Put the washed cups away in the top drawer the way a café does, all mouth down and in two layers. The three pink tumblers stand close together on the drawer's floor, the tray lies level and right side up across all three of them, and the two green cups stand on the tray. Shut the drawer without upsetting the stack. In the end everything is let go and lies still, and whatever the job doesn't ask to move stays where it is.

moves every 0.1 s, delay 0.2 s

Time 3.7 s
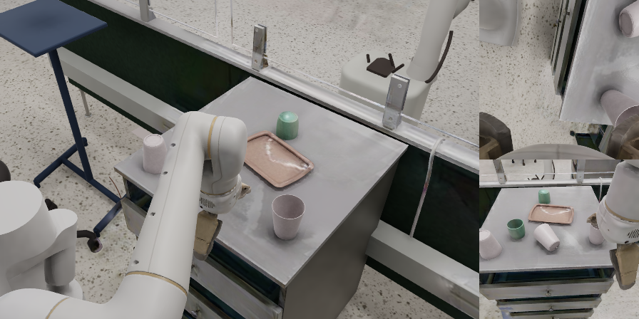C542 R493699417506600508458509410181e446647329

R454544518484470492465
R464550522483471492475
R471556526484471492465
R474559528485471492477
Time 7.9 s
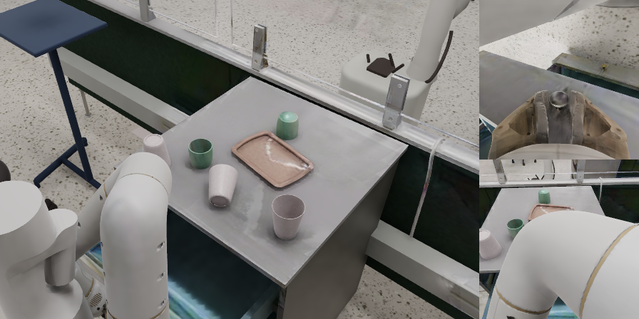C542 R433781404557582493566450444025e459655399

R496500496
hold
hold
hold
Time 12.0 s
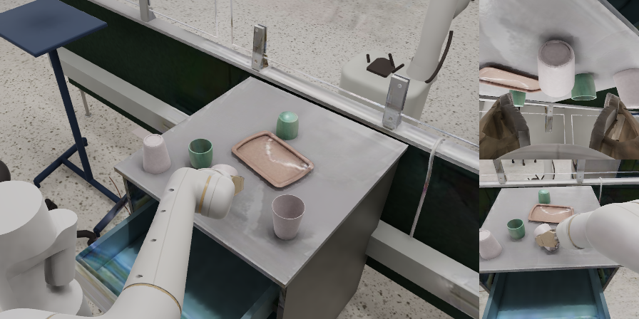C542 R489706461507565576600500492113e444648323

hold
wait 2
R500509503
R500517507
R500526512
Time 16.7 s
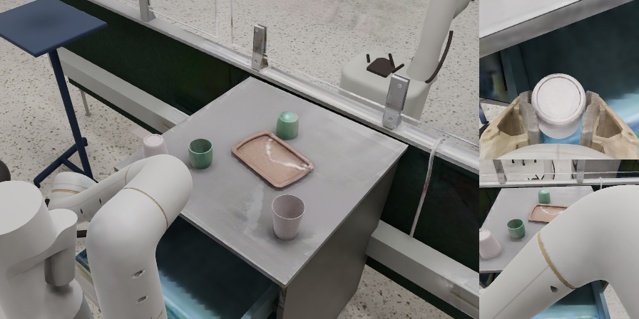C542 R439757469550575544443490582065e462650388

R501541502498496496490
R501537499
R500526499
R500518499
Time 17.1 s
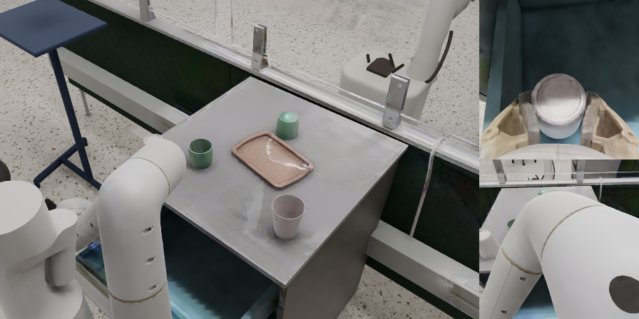C542 R440774473553569549433499574065e459655409

R500509500500500499514
R501503499500500499514
R500502499499500500512
hold
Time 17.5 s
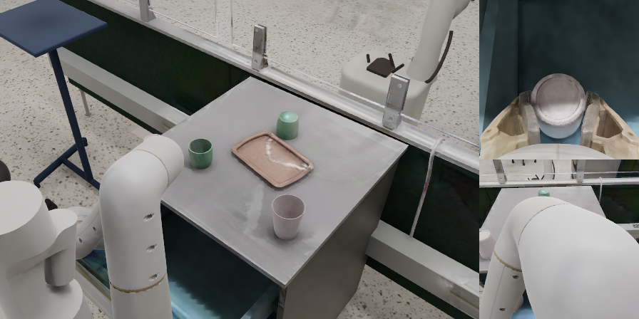C542 R440780473554569549433500574071e458658416

hold
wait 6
R500488500
R500476500
R501468501
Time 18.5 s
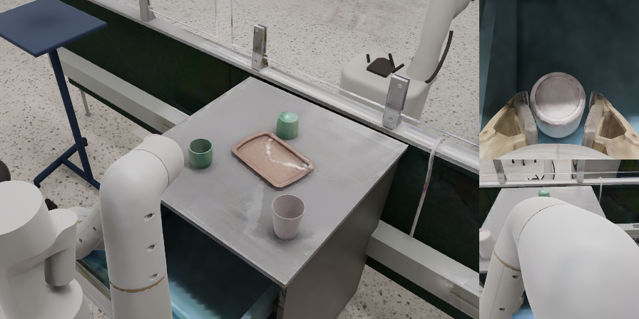C542 R440779472554569548432501574078e458657415

R500467501
R506471495502499501500
R511477490503497502500
R522479480504496502510
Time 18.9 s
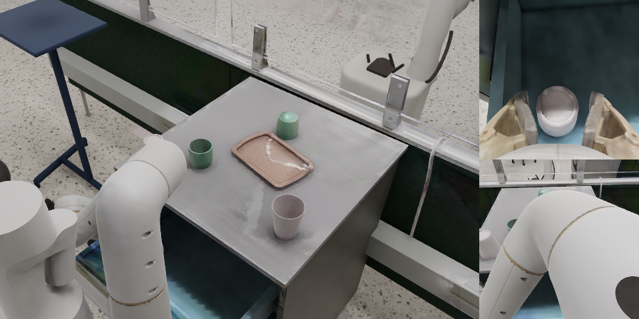C542 R440768472553570548432501573078e460653402

R529479474505495503510
R534479471506495503509
R534480471506495503505
R534479470507495502507
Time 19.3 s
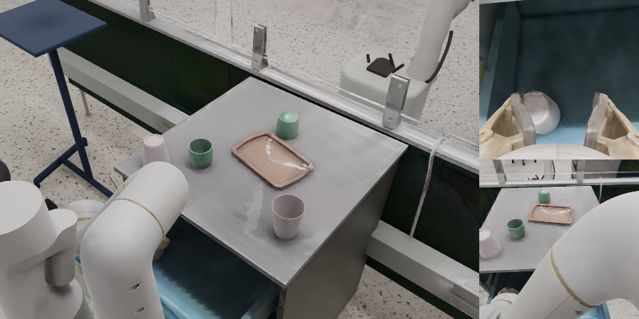C542 R448762464545570555427494568087e461648374

R535478470508496502505
R536473469509498501508
R537469468510499501506
R536460467513503500510
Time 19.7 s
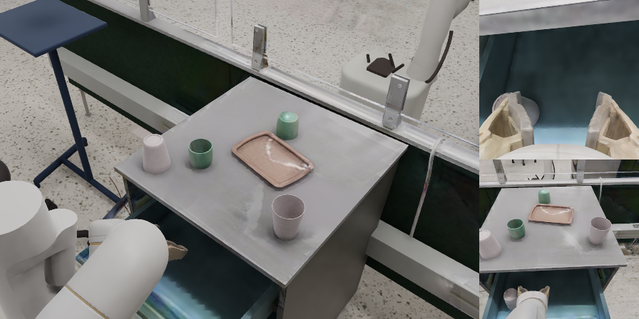C542 R459756454537569563422486561094e454648340

R536453466516506498508
R537445470517508494512
R539440472517510491509
R545444480512508484505e479520469
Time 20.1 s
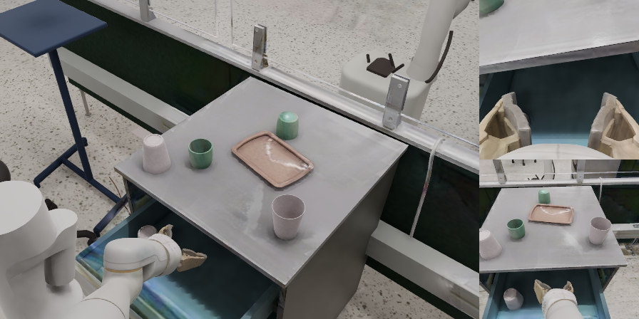C542 R474740440539555574424475560108e436659305

R553448486507507477500e496509485
R559461493503508477500
R563469498501509478500
R559483502501509483500
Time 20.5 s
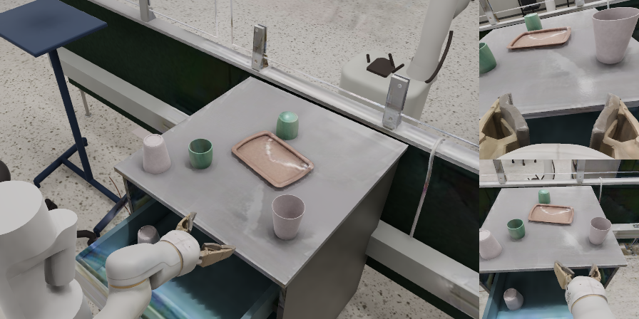C542 R494717432558531575425485565114e431666294

R554492502502510488500e537486528
R541497503502508492500e527485527
R532502502502507495500
R517502501501504498500
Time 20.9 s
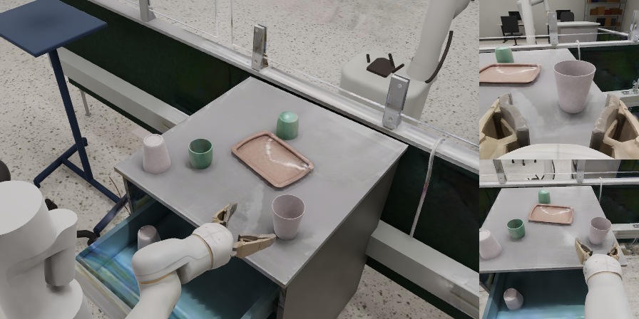C542 R517709432573513567433499574114e445664300

R505502501
hold
hold
hold
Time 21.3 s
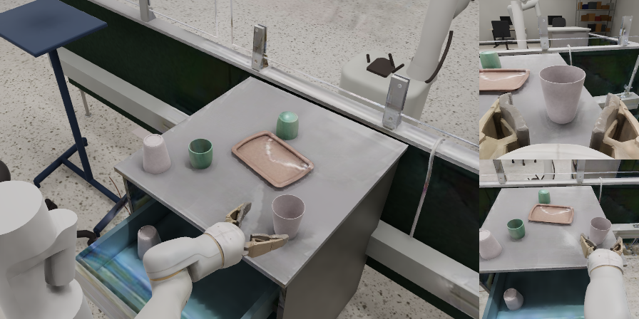C542 R523709432577510563436500577114e451661305

R509509505
R518518511
R524525517
R527525521
R522519518
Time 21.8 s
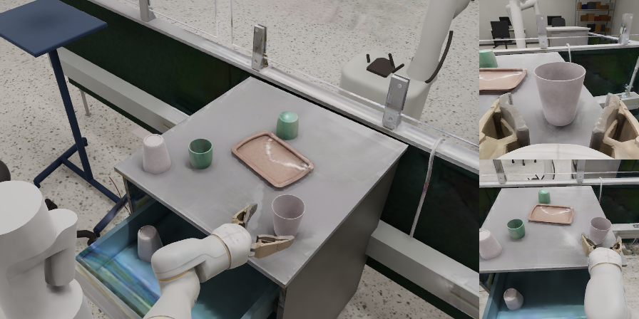C542 R528713435577510563436499577114e456660310

R515512513
R507504506499500499460
R502500502500500499460e500496507
R500499500500500499460
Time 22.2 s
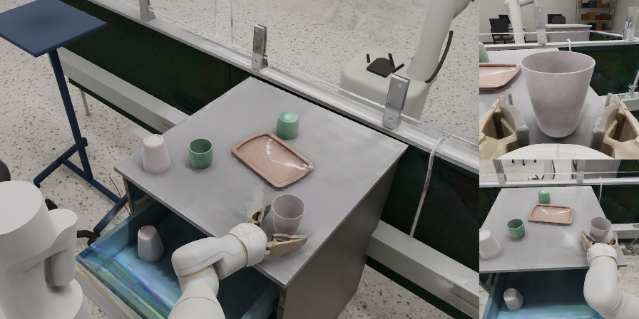C542 R535720441577511563436500577108e466659320

R500500500500501500460
R500499501500500500460
R500499500500500499460
R499499500500500500460
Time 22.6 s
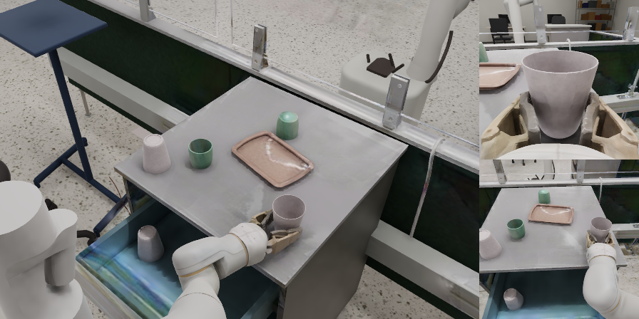C542 R536720441577510563436500577065e466658321

R499500500500500500460
R500488500
R500476500
R501469499
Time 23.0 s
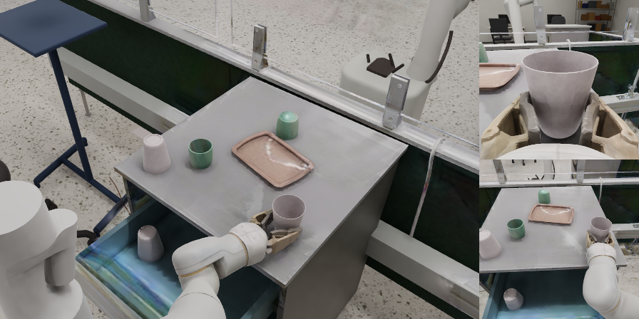C542 R535719441577510563436501577065e465658320

R501468498
R501481498
R501494498
hold
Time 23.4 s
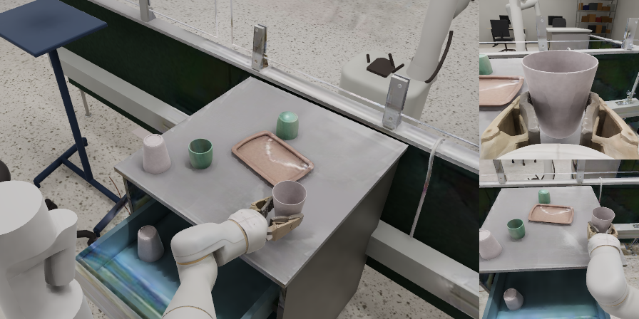C542 R535708442577510563436501577065e461659315

hold
hold
hold
R486502501502495505507
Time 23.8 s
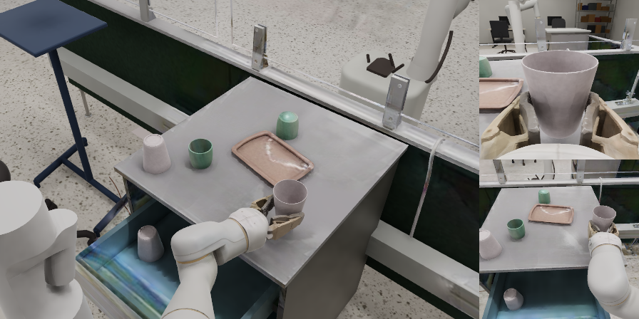C542 R535707441577510563436501577065e461659315

R472503503503490511500
R456502503505486516500
R446501503506483519500e469510467
R439501502506481521500e465508470
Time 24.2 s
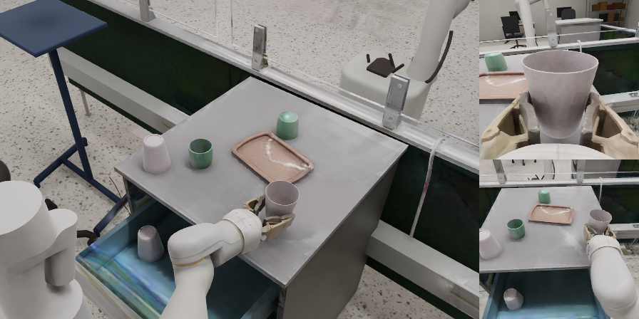C542 R530709442571516569431494572065e459661310

R437504501504482523500
R433505501504483524500
R431506501503483524500
R431509499502484524500
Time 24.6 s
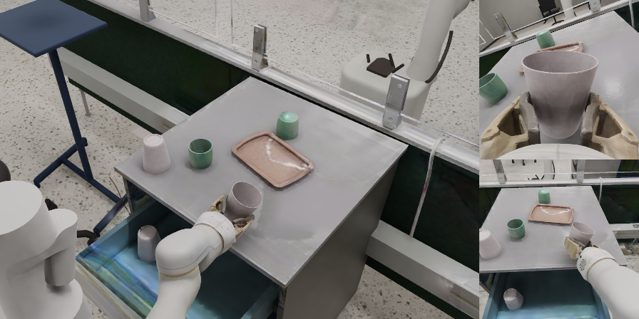C542 R505712445542529586421465550065e446664298

R433511499500486524500
R433516499497486527500
R433520500495487530500
R439528502490489535500e506482525
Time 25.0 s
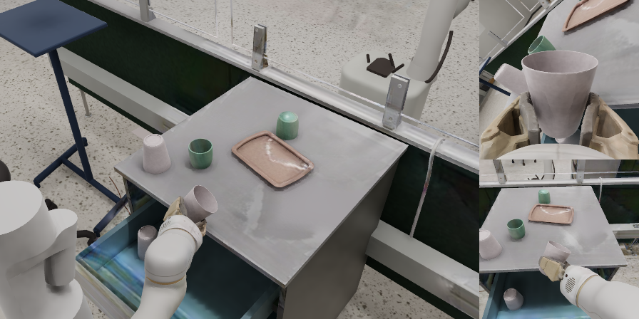C542 R471716445503536593433432529065e437664296

R441534503485489539500
R453539506480493542500
R461541508477497542500
R467541511477499541500
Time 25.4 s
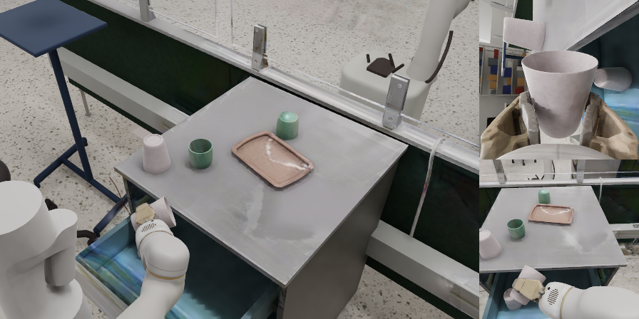C542 R445726446467541585472410533065e439657307

R469539511477501540500
R474537511477502537500
R476535510478502534500
R479533510480502532500
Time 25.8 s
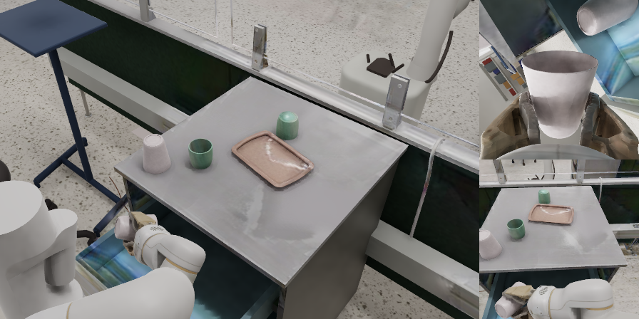C542 R433738450445539574519420557065e453649329

R480533509480502530500
R482533508481502528500
R482531507483502526500
R484532506484502524500
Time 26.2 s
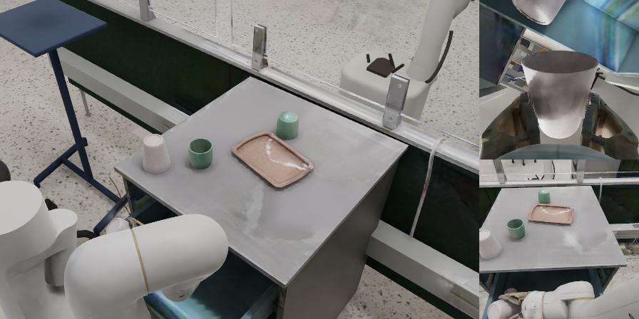C542 R423750455430527566554460574065e468649363

R486532505485501522500
R491534503490501514500
R494535501494500507500
R497536500496500504500
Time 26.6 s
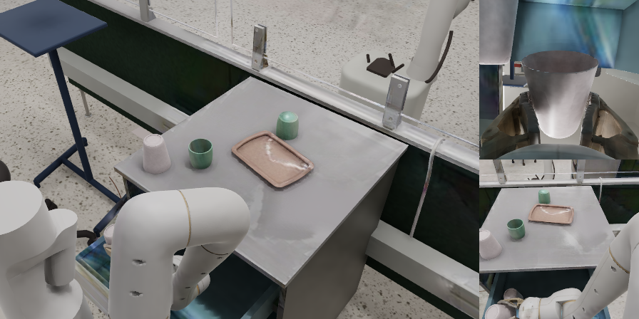C542 R417761457425517564564493577065e479659390

R498537499
R499530499
R500521499
R502513497
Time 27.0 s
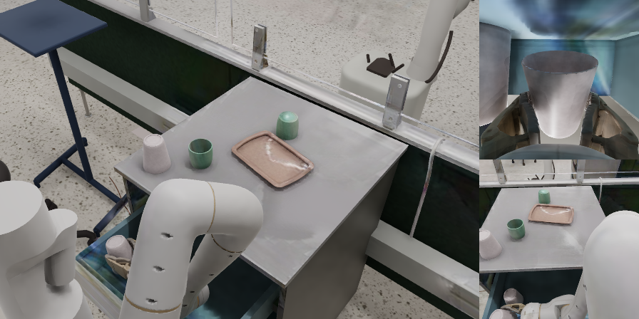C542 R416774458424516563564499577065e487670407

R504509495e508509501
R506509494e507506498
R507509494
R505509494
